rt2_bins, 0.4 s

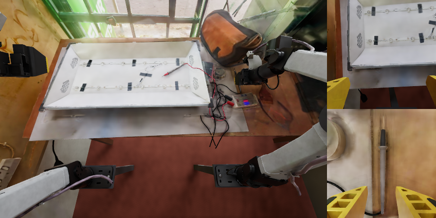R 410 -381 38, 34 1 -94, 3 -100 0, 35. L 271 347 311, 49 1 -87, 0 -100 -1, 94. Camera 52 4 561, 38 0 -93, -1 -100 0

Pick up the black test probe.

0 128 128 120 128 128 128 159 128 128 128 128 128 128 0
